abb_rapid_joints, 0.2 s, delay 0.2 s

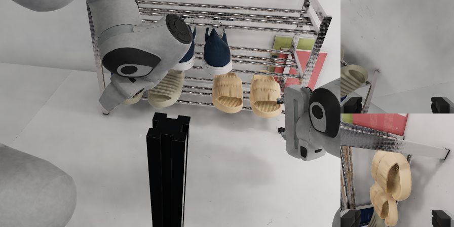R joints 1 12 3 -149 149 131 -35, 488 -212 138, 79 45 -41, -36 -20 -91, 78. L joints -14 -15 -9 -155 48 130 102, 389 227 238, 25 54 -80, -91 42 0, 77. Camera -225 4 704, 76 12 -64, 16 -99 0
T_ROB_R: MoveAbsJ [1.3,12.1,2.8,-149.3,149.3,131.2,-35.2], vmax, fine, tool0;
T_ROB_R: g_MoveTo 78.0;
T_ROB_L: MoveAbsJ [-13.6,-14.8,-9.3,-154.7,48.3,130.5,102.1], vmax, fine, tool0;
T_ROB_L: g_MoveTo 77.5;

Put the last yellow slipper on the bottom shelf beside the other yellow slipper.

T_ROB_R: MoveAbsJ [1.3,9.5,2.8,-151.8,149.2,130.8,-34.9], vmax, fine, tool0;
T_ROB_L: MoveAbsJ [-13.6,-14.7,-9.3,-154.7,48.3,130.5,102.1], vmax, fine, tool0;
T_ROB_L: g_MoveTo 78.0;
